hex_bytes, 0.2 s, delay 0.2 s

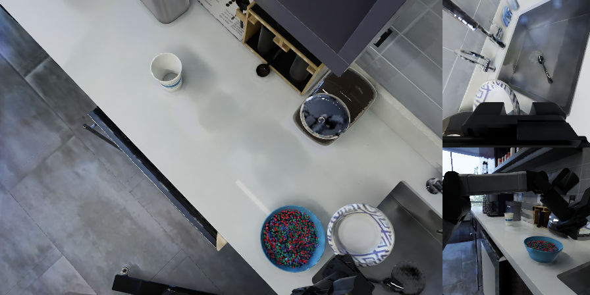R 306 878 -108, 73 65 18, -32 57 -76, 12. Camera 1178, 0 98 19, 100 0 0

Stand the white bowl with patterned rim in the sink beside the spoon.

8948938AE7BE83B83BFFF
